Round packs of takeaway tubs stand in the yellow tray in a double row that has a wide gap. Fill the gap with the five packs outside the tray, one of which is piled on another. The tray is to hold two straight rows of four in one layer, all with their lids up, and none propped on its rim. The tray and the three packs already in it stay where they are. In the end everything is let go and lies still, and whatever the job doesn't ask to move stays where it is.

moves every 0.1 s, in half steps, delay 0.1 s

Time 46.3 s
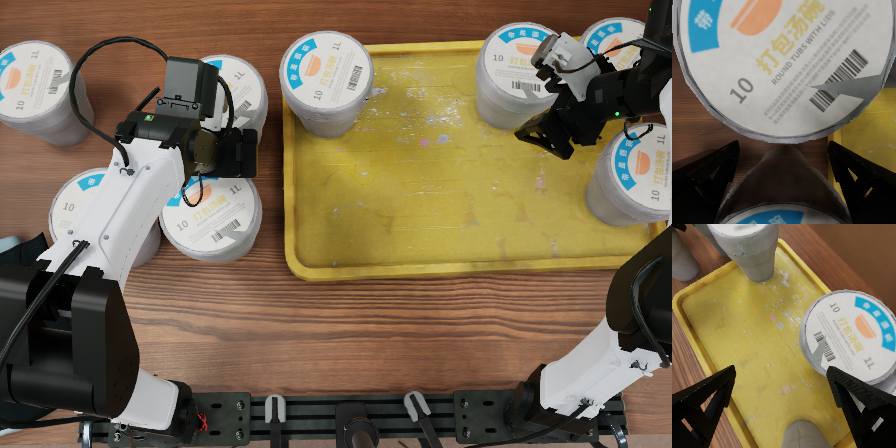C572 R565678348449581528554504584094 L453698340500593536600500499093

R418458465506488505500 L502496456
R418466465507486507500 L505496439
R418468465509486508500 L506496435
R418472465509486508500 L506496443
R418476465509486508500 L505498453
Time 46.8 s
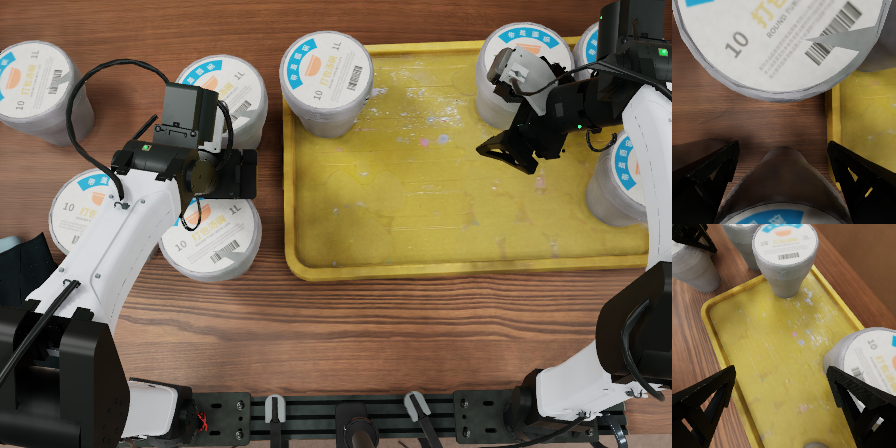C572 R549674341444579524544504589094 L454698332501593537600500498093

R418480465507484510500 L502486474
R418482462507484510500 L500474489
R418482462506484511500 L499454499501496501500
R416482461506482511500 L499432507506498500500
R418480462506482511500 L496408507513502498500
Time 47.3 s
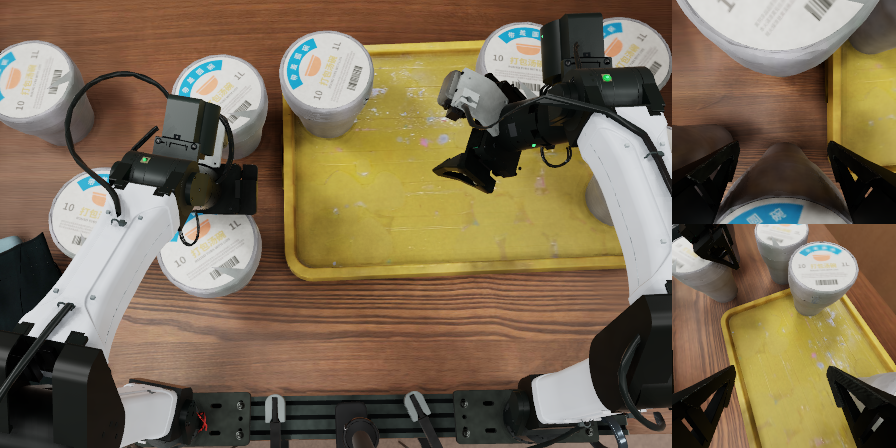C572 R533675334437576518532504594094 L454697326500595532600501498093

R419482461508482512500 L494390503518506498500
R420482459506480514500 L491388486521512495500
R419482458505480513500 L485396475521516495500
R419484458505480513500 L480410460521520495500
R419486458505482513500 L480418451521524495500
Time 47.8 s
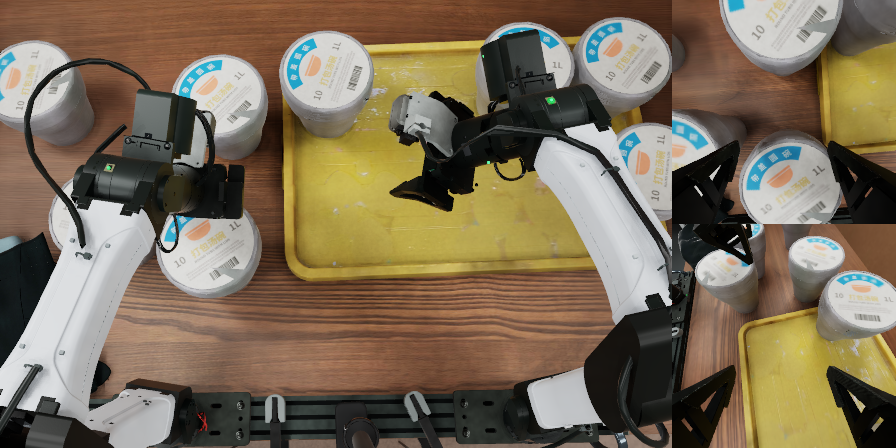C572 R517676327431571510518504598094 L452683321503593536600500493093

R422490458503482514500 L481434441520528496500
R423492459503482514500 L482452431517530496500
R423496459502482513500 L483474421513534498500
R422500458500484511500 L484484420513536498500
R423506459499484510500 L487494420514538499500
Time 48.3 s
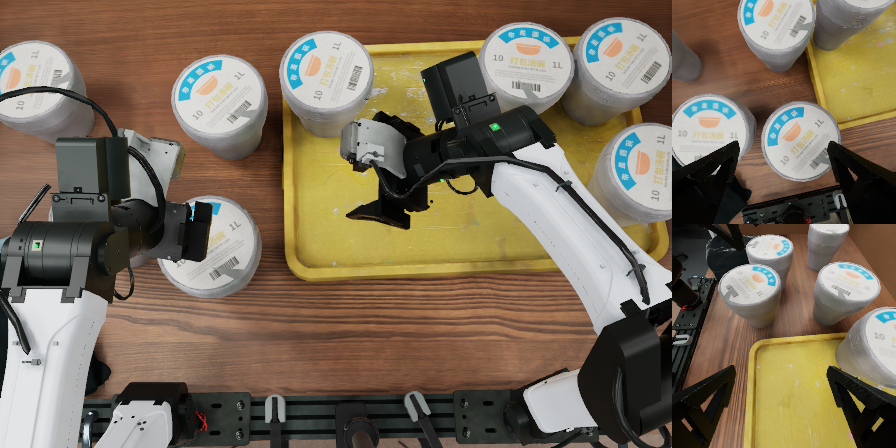C572 R501677321425566502504501600094 L446673307511589545598498479093

R423514459495484509500 L490500423515540498500
R426522465493486507500 L496514428515540498500
R433528466492486506500 L500522441518540498500
R451522471493490505500 L507518457515536498500
R459518476493492505500 L511516470517534499500
